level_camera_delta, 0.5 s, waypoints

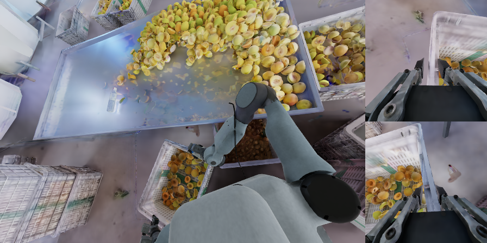R -307 993 123, -60 77 21, 46 11 88, 32. L -602 994 -321, -62 75 24, 29 -7 96, 31. Camera 1234, -34 89 31, 93 36 0

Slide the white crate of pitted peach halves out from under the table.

R475505510500500499501 L494502504501501500501
